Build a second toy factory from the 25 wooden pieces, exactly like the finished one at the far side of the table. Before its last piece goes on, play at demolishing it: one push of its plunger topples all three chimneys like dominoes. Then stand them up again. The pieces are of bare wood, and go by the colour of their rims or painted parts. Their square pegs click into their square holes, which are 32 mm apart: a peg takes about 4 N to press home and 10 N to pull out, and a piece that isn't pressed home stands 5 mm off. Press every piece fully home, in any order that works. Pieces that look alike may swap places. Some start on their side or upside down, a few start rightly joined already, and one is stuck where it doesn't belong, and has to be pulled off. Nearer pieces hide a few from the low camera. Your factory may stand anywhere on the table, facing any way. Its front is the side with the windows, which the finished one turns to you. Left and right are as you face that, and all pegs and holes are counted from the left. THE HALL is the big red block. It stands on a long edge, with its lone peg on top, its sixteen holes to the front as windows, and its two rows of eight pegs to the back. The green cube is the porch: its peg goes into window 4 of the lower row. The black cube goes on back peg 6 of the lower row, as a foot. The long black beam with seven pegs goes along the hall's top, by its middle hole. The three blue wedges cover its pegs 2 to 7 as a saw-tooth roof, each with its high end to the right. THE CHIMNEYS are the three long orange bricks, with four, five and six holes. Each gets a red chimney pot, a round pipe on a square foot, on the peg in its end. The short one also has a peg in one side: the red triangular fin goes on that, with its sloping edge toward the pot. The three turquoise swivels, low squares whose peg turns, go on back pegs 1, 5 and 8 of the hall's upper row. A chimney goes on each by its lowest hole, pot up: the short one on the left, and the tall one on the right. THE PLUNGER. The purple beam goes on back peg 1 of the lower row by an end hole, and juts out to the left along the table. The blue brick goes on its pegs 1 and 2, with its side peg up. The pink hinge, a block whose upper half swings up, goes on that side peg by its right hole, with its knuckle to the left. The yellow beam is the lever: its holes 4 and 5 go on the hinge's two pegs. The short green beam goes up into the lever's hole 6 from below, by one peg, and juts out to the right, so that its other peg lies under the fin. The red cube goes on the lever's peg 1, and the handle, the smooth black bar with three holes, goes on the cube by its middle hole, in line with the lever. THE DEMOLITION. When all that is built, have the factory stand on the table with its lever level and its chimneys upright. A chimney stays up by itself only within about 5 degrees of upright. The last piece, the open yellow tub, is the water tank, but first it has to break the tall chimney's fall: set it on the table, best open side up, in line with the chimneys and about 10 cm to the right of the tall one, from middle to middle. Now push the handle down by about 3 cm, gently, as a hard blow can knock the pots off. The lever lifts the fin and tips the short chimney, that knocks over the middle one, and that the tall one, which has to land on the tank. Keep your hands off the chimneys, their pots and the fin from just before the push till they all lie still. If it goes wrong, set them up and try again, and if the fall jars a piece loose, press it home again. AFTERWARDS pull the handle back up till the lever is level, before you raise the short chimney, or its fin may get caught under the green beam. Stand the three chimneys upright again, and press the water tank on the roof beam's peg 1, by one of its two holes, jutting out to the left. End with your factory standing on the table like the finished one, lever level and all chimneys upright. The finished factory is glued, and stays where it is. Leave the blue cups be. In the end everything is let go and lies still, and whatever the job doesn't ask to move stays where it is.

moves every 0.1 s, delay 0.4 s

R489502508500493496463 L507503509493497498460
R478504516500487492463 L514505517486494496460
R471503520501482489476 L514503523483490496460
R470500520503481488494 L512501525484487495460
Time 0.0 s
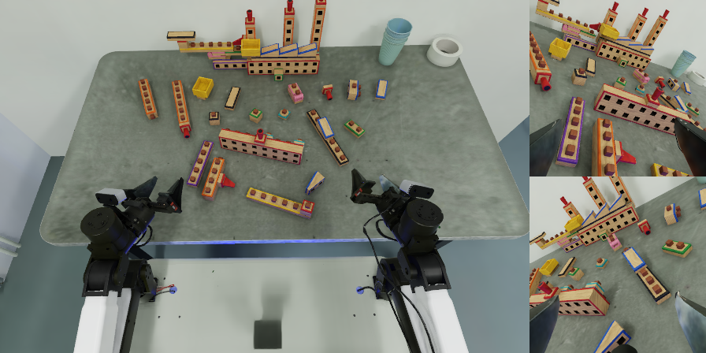C561 R560665347472524593585552512089 L442664342539517591585456472089

R470498520504481489500 L513502525484488495460
R469497521504481489500 L514503524483489495472
R469498521504481489500 L515503524483489495491
R470498520504480489500 L516505522482489495500
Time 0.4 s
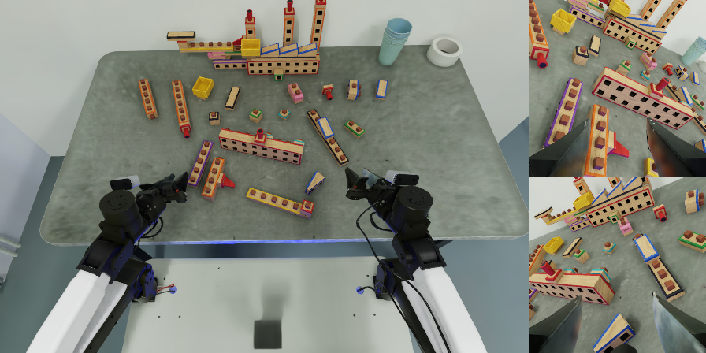C561 R553669352461531587587544523053 L448667347536534587584449485037

R470499520503480489500 L515507521482490495500
R469500520503480489500 L515507521482490495500
R469502519503481489500 L516508521481490495500
R470503518502481489500 L516508520480490496500
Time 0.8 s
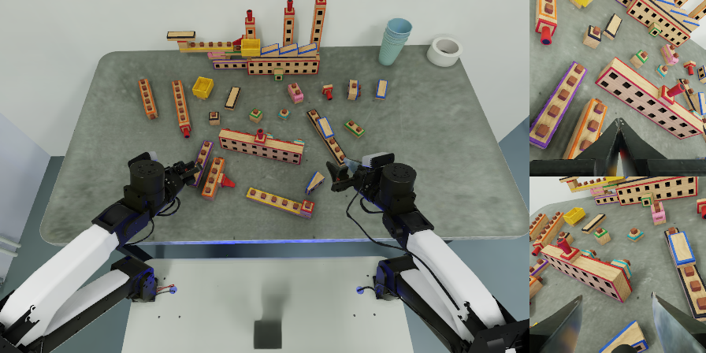C561 R542671359447536576584532543052 L455669356528552581582443508000

R470503518501480488500 L516509519480491496500
R471505518501480488500 L517510518480491496500
R471507517500480489500 L517510518480491495500
R471508516500480489500 L516510518480491496500
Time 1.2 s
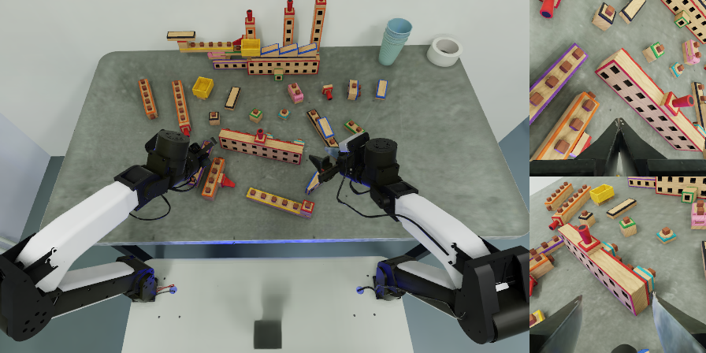C561 R532672366436543564576522561052 L461671364523566571577443528000

R471508515500480489500 L516510517479491496500
R471509515499480488500 L516511516479491496500
R471510515499481488500 L515511516479491496500
R471510514499481489500 L515511516479492497500
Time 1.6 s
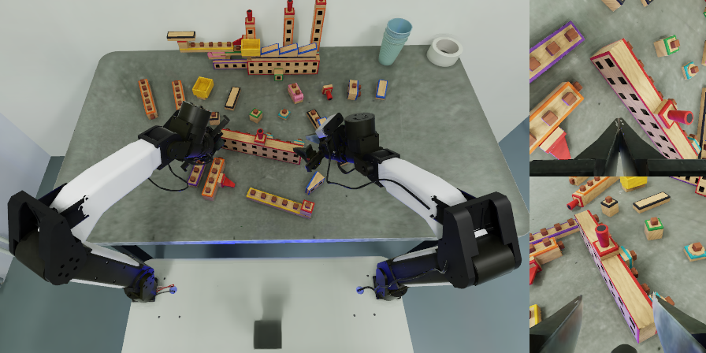C561 R520674374429553547560510579052 L469673374521581554568448552000

R471513512498483490500 L513511513480492497500
R474515510498485492500 L510512509483493498500
R478515507498488494500 L507511506486495499500
R486511505498492496500 L504508504490496500500
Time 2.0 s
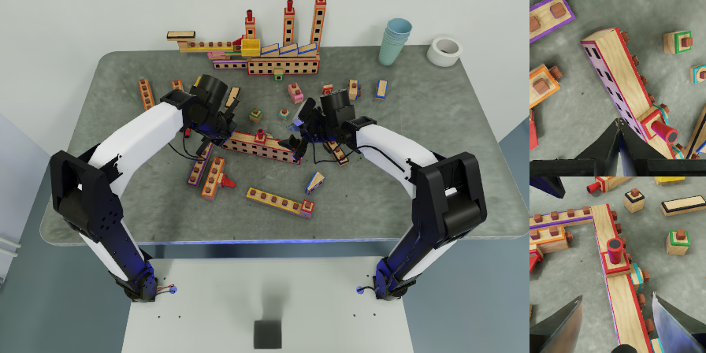C561 R509676382429563531541502591052 L476675382522591536558458570000

R493506501499496498500 L503511503491497500500
R498504499 L503513503491497500500
R499503499 L503515503492497500500
R499503499 L502513502493498500500
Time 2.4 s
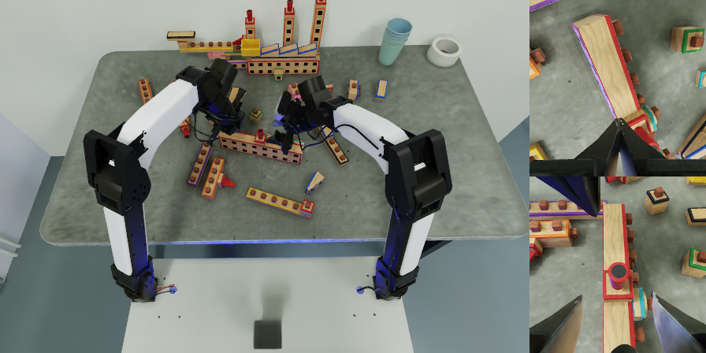C561 R500680386431570519526499597052 L481677387524595521551469580000

R499503499 L501511502494498501500
R499503499 L501511502494498501500
R499503499 L501512501494498501500
R499502499 L501512501494498501500
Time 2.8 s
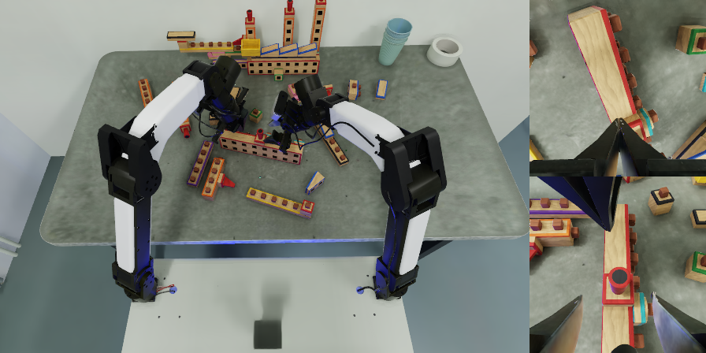C561 R499680386431570518524499597052 L483680389526596515548474584000

L499509500496499501500
L498507499497499501500
L497505498
L497505498
